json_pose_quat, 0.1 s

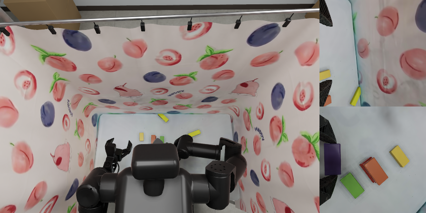R 214 -17 50, 21 31 -93, 80 -60 -2, 61. L 269 225 222, 80 -12 -59, -15 -99 1, 95. Camera 37 -31 1448, 34 2 -94, 0 -100 -2
{"right": {"position": [0.214, -0.017, 0.050], "rotation": [0.092, -0.879, -0.436, -0.167], "gripper": 0.061}, "left": {"position": [0.269, 0.225, 0.222], "rotation": [0.038, 0.888, -0.063, 0.453], "gripper": 0.095}}

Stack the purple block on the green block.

{"right": {"position": [0.247, -0.020, 0.052], "rotation": [0.098, -0.844, -0.501, -0.162], "gripper": 0.020}}
